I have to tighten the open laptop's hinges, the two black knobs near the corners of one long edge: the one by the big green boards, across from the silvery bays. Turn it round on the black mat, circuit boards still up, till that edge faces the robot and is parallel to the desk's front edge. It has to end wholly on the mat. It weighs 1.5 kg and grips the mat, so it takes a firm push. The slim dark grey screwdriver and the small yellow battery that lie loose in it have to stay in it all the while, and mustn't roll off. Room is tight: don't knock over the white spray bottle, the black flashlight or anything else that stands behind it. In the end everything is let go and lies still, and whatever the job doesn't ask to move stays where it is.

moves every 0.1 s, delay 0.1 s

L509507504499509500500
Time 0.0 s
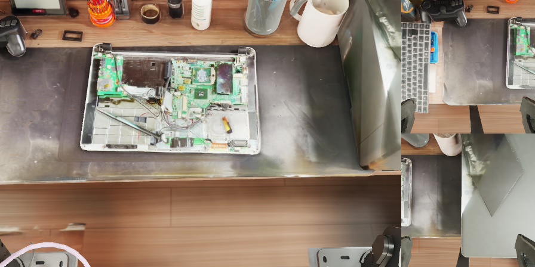C568 R587604327496589545600503503090 L413606324500591542600498503090

L518513508497518500500
L534526514495535501500
L545535519493548501500
L551540521493557502500
L550539521494561502500
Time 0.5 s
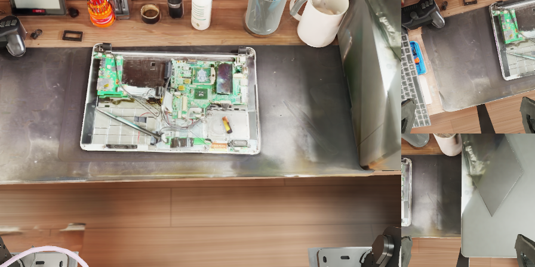C568 R587604327496589545600503503090 L424615330513594531594499465090

L548538519496563503500
L546536517496564504500
L542533515498565504500
L540530515500565504500
L535529512501565504500
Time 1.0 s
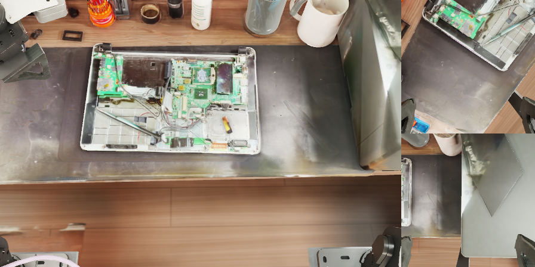C568 R587604327496589545600503503090 L441633338522597507542497409090

L533530510501565505500
L528531509501565506500
L527537516503565506500
L500500500500500500500
L500500500500500500500
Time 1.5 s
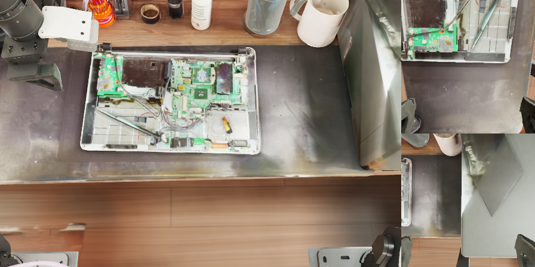C568 R587604327496589545600503503090 L447638335517598493496494400090

L499496506502493498500
L499495504502494498500
L499495504502496498500
L499495504502497498500
L499495504502497498500
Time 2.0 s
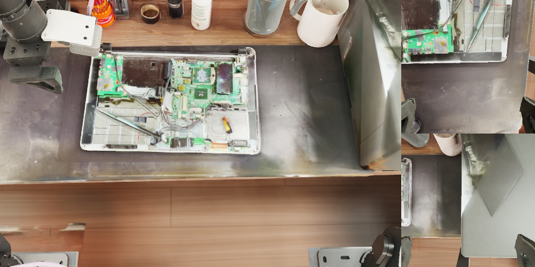C568 R587604327496589545600503503090 L447638336517598494500494400090

L501499499502489499500
L503504493502481500500
L507514485502467502500
L511520478500457503500
L516526482499449504500
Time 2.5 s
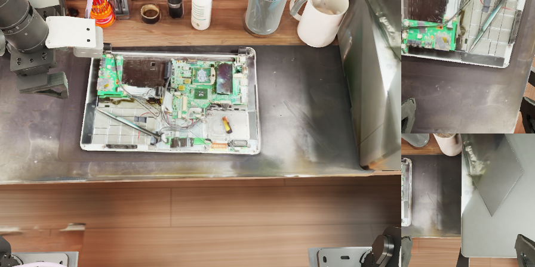C568 R587604327496589545600503503090 L448643332516599500524496403090

L517529490499445505500
L516533501498442505500
L514534506498440505500
L514535515497439505500
L513539519494439505500
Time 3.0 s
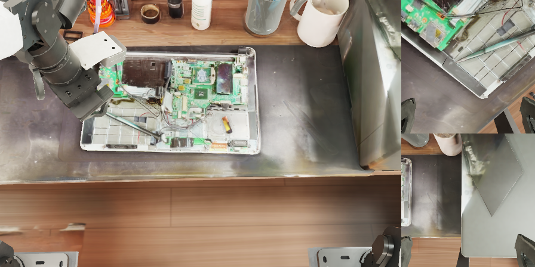C568 R587604327496589545600503503090 L455655331508599506578497437090

L511536526493439504500
L510527535494440503500
L508515537497454502500
L505509533498469502500
L501505519497483503500
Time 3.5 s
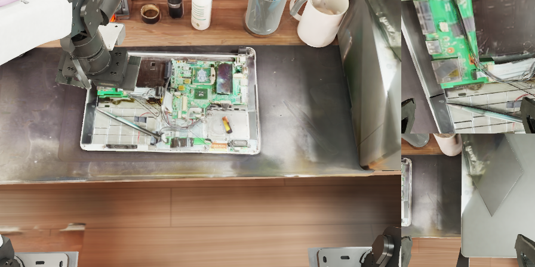C568 R587604327496589545600503503090 L461666344505600504600496494090

L497503511496490503500
L494503501495494504500
L493504495495497504500
L493504493495498504500
L493505493495499504500
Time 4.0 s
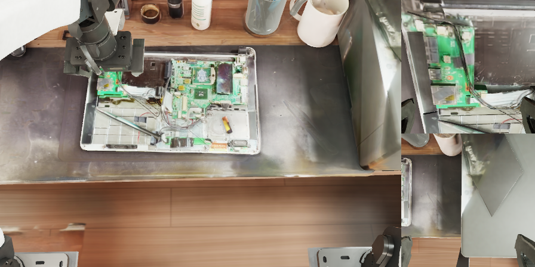C568 R587604327496589545600503503090 L462666349505600505600495501090

L494504493495499503500
L494504493495499503500
L495504494496499503500
L496502496497499502500
L498501498
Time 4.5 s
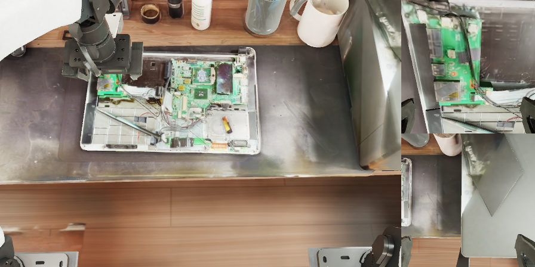C568 R587604327496589545600503503090 L460667347502600501600498502090

hold
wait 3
L500503499
L500505498500502501500
L501506497
L501509495
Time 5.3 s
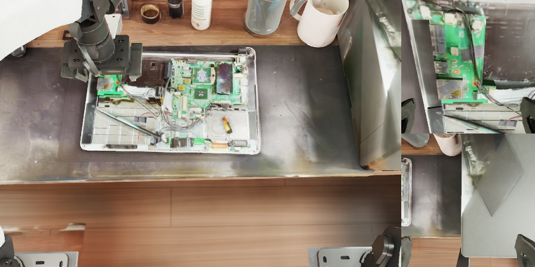C568 R587604327496589545600503503090 L460667347501600500600499502090

L501511494499503501500
L502512493499504501500
L502513494499503501500
L502514494499503501500
L501513495
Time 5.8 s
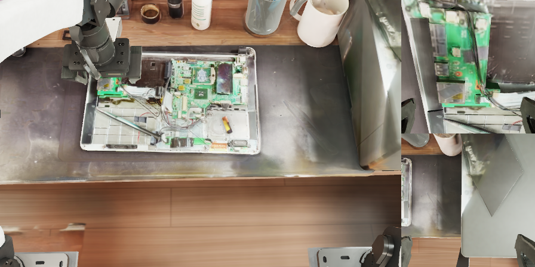C568 R587604327496589545600503503090 L460669347500600500600500502090

L501513495
L501513496
L502513496
L502514496
L502514496
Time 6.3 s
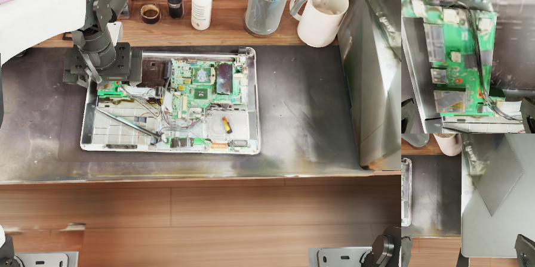C568 R587604327496589545600503503090 L459673347500600499600500502090

L501513496
L502513496
L502514496
L502513495
L501514495
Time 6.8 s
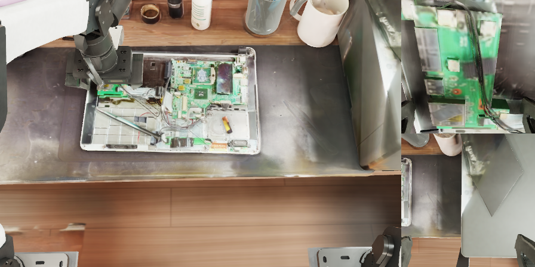C568 R587604327496589545600503503090 L459676347500600499600500502090

L501514495
L500500500500500500500
L500500500
L501499500
L502500500
L502500499
L502500499
L502500499500501500460
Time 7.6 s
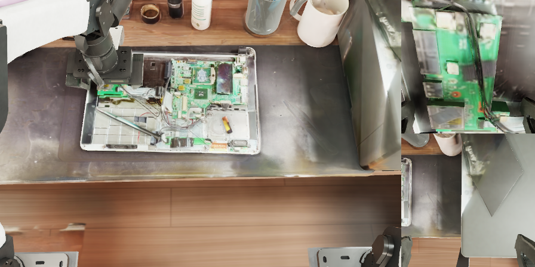C568 R587604327496589545600503503090 L460676347500600500600500502090

L502500499500501500460
L502500499500501500460
L499500499500501501460
L499500499500501501460
L498500500500501501460
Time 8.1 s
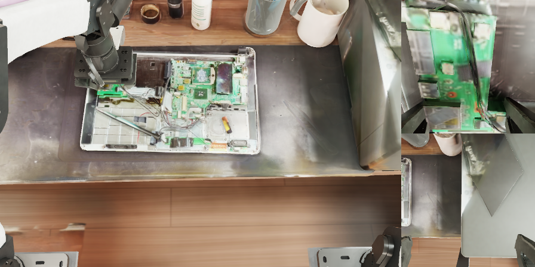C568 R587604327496589545600503503090 L460676347501600500600499502060

L505493503502502496490
L512486507503503491490
L519478510505504487490
L526471513507505483490
L533462516508506478490
L539454519510506474490
L541447519511506474490
L542441520511506473490
L543441513511504474490
L543440507511501474490
L545442496512495473490
L545443485512489472490
L549444475512483471490
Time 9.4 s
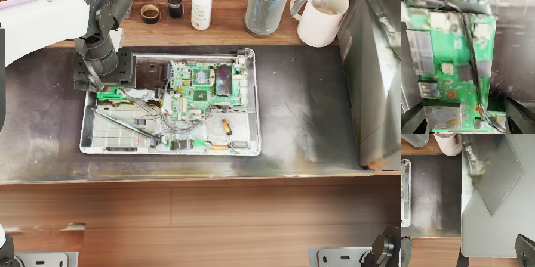C568 R587604327496589545600503503090 L460675342501600499600499507060

L554445475513479470490
L559447481514475469490
L562448490516472468490
L564448500517470467490
L565448506518468467490
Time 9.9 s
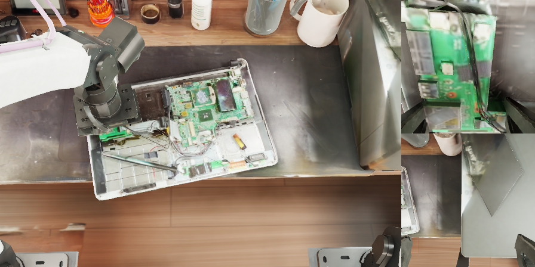C568 R587604327496589545600503503090 L464674320499600499595501532060

L568448512519467467490
L570449516520465466490
L572449520520465466490
L572449522521464466490
L571450527521466467490
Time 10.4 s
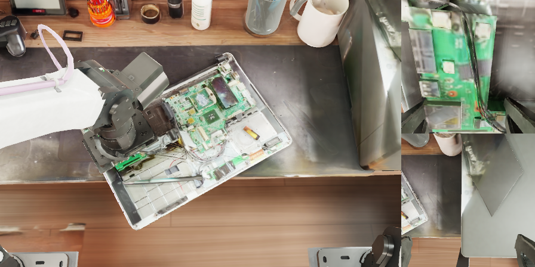C568 R587604327496589545600503503090 L472673308498600501580501560061

L568450529521468467490
L563450534521473468490
L560450537522477469490
L557452541523483469490
L555454544525488469490
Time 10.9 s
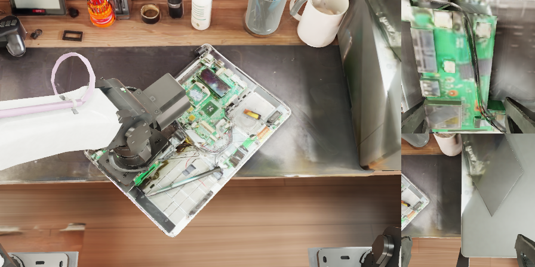C568 R587604327496589545600503503090 L477673304498600502561499579061

L553458545525492470490
L552461545525495471490
L547464541522495474490
L542468537520496476490
L534474529515496481490
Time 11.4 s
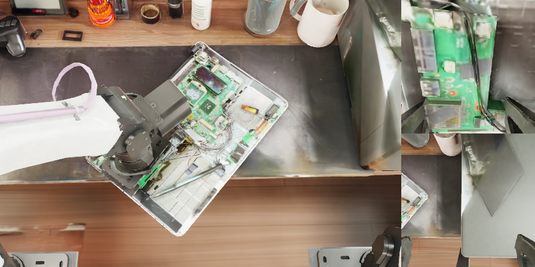C568 R587604327496589545600503503090 L478675303500600504559496581061

L526480522511497485490
L519485514506497490490
L511491506502497493490
L503495499498497497490
L496500491494497501490
L497500492495497501530
L497500492495497501530
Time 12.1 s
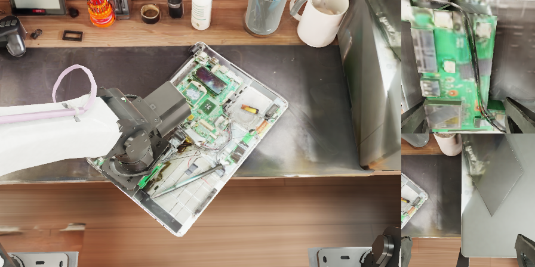C568 R587604327496589545600503503090 L478675303500600504559496581063

L497499492495497500526
L499499494496497499500
L500499495497498499500
L500499496497498499500
L500499498
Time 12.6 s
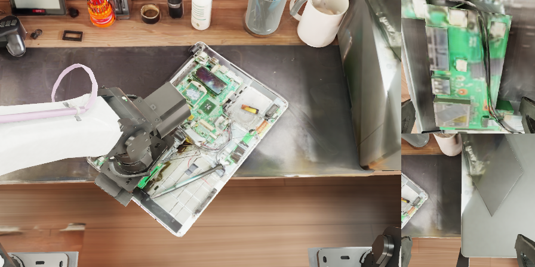C568 R587604327496589545600503503090 L477675301499600501557500582089

hold
hold
hold
hold
L501494501
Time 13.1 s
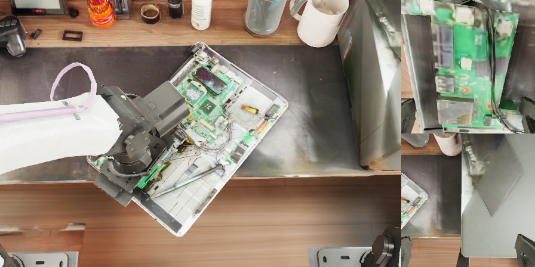C568 R587604327496589545600503503090 L477675301500600499556501583089

L501488501
L500479501
L499472500
L499474499501512499500
L498480498501523499500
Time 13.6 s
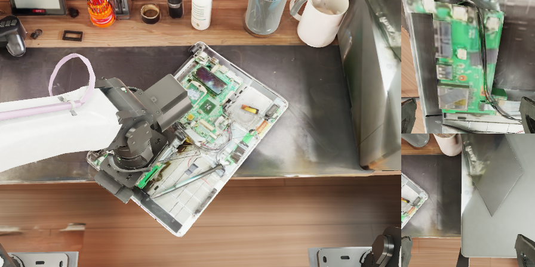C568 R587604327496589545600503503090 L478669302500600500557500582089

L497487496500545500500
L498490496500562501500
L501488498501575500500
L502488499501581498500
L502489499501584498500
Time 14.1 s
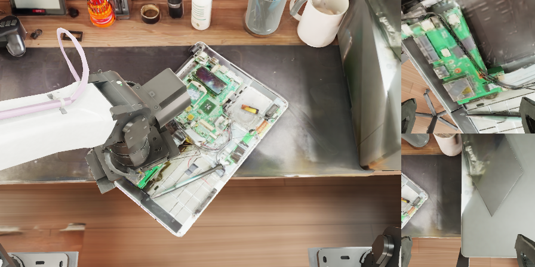C568 R587604327496589545600503503090 L477667301498600498595502531089

L503490499501586498500
L504491499502587498500
L505493500502587497500
L505495500502588497500
L505497500502588497500
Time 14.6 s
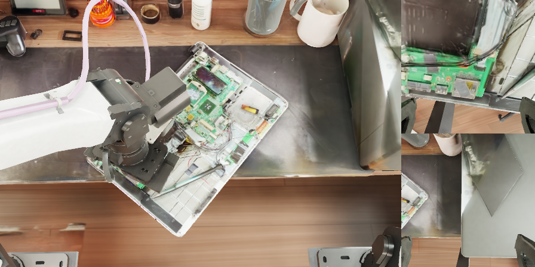C568 R587604327496589545600503503090 L476666300497600497579500438089

L505499500502588497500
L505502500502588497500
L505505500502588497500
L505508499502588497500
L504509499502577498500
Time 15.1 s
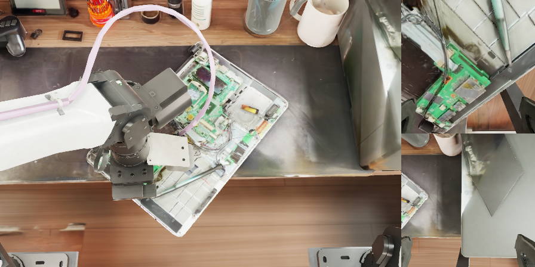C568 R587604327496589545600503503090 L477666300498600498490498400089

L504508499502565498500
L504507500502544498500
L503506499501528499500
L502505499501516499500
L502505498501510500500
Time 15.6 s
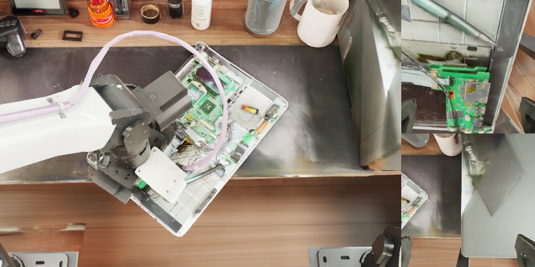C568 R587604327496589545600503503090 L477667300498600499443499418089

L502505498501507500500
L501505498501505500500
L501505498500504500500
L500503499
hold
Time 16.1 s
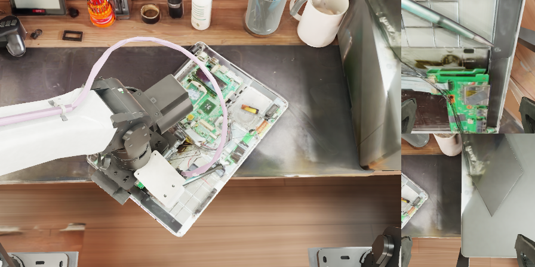C568 R587604327496589545600503503090 L477668300498600500438499421089

hold
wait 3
L501503500
L503505501
L504505501
L506505502
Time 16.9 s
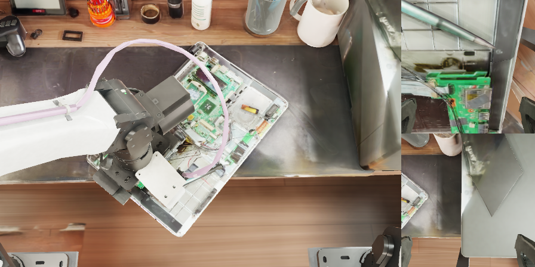C568 R587604327496589545600503503090 L478670300498600499437498422089

L508504503
L508503504
L507503504
L507503505502499498500
L506503504502498498500
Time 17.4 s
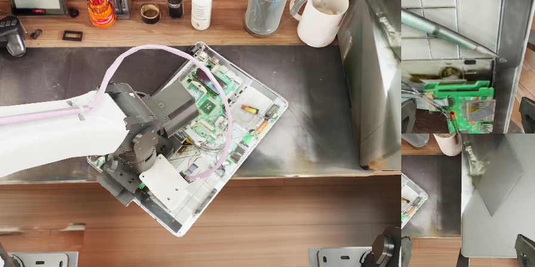C568 R587604327496589545600503503090 L479672300497600499437497423089

L505505503
L502507502
L501507502
L500508501
L501508502
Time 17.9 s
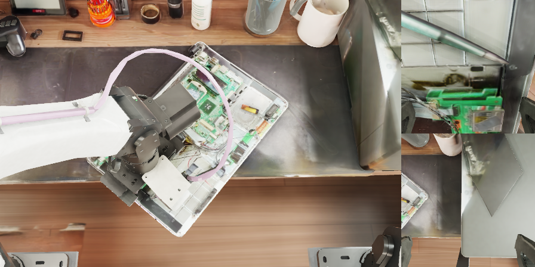C568 R587604327496589545600503503090 L480675300498600500436499423089

L501507502
L501507502
L500500500500500500500
hold
L500499500
L500498500
L499497499
L499496499
L499496499
L499495499
L499495499
L499495499500500500460
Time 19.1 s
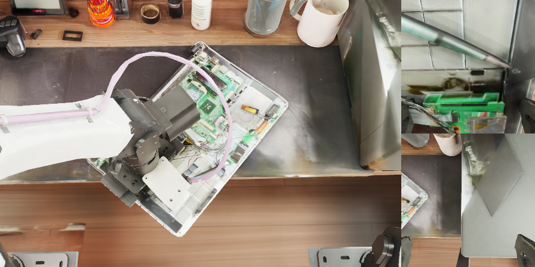C568 R587604327496589545600503503090 L480676300498600500436499423089

L499495499500500500460
L499495499500500500460
L498495498499500500460
L498495498499500500460
L498495498499500501460
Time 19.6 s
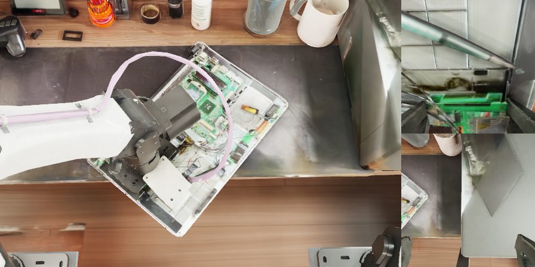C568 R587604327496589545600503503090 L480676301498600501436499423062

L507489506504499496490
L516483514508498491490
L525476523512497486490
L534468531517497482490
L543460539521496477490
L552452547525496472490
L555447549524497472490
L557442550525497472490
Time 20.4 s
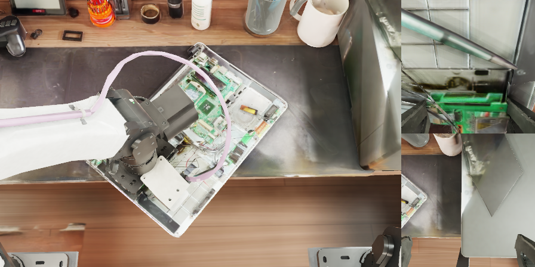C568 R587604327496589545600503503090 L479674300499600502437500422061

L558443548524495472490
L559444547523492473490
L563446544523487473490
L565449541523482472490
L566452538523475472490
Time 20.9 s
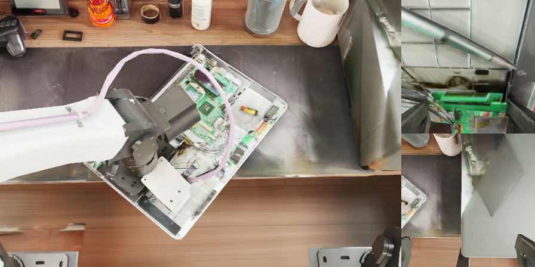C568 R587604327496589545600503503090 L480672298498600501440500420061

L566453536523470473490
L566454536522465474490
L564456537522462475490
L565459540523461476490
L565463541523461477490
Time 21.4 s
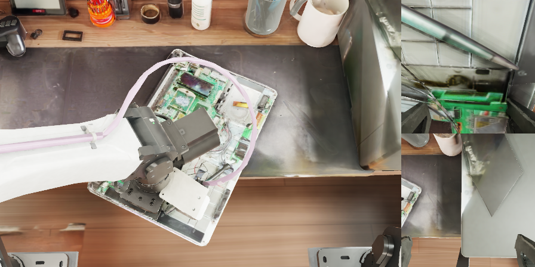C568 R587604327496589545600503503090 L485670291496600501463500407061

L564466543524462478490
L562467543525462479490
L559467543525463481490
L556468544525463483490
L552469546525463484490
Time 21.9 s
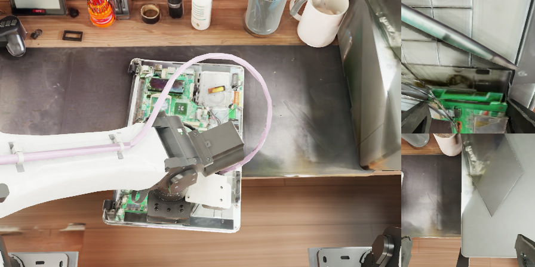C568 R587604327496589545600503503090 L494669288495600500503501400061

L547471546524463486490
L541472548524464489490
L535473549523464491490
L531474552523465493490
L525474553523465494490
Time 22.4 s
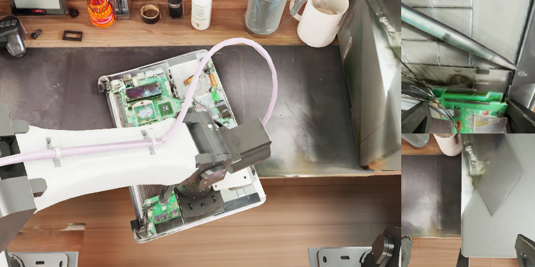C568 R587604327496589545600503503090 L502669290496600500540502408061

L520474556522465496490
L514475559522465498490
L507475564521465500490
L501476566521465502490
L496476567520466504490
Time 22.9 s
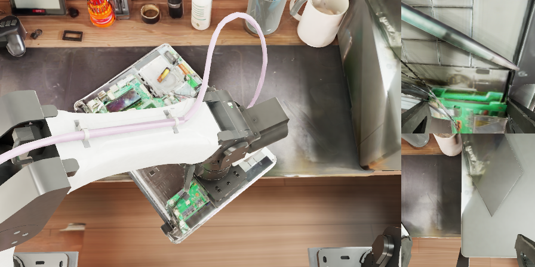C568 R587604327496589545600503503090 L509668299497600499571501429061

L493476566519467505490
L490476566518468507490
L487476565517468507490
L483476564515468509490
L480476562514468510490
